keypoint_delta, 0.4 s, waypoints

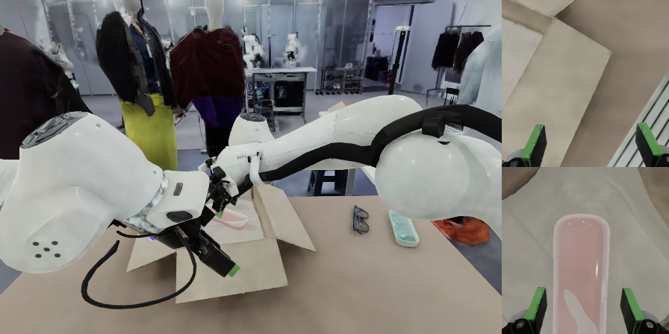R -95 506 754, -29 94 19, 53 -1 85, 75. L -64 368 391, 44 84 32, 59 0 -81, 83. Camera 558, -1 43 90, 100 3 0

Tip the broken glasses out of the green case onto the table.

R526406488497498495505501500 L500500500500500500500500500
